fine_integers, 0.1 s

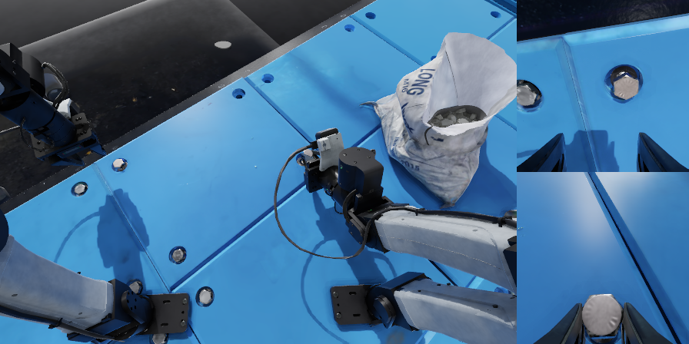R 330 -134 48, 81 29 -51, 33 -94 0, 27. L 327 376 87, -1 0 -100, 47 -88 0, 47. Camera 67 13 566, 40 -3 -92, -4 -100 2
33013,-13387,4772,-25577,-4360,-14531,2673,32748,37632,8694,-30445,-7668,183,4741

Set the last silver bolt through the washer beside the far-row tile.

32646,-13557,2695,-26172,-4369,-13718,1480,32757,37634,8701,-30445,-7668,182,4826
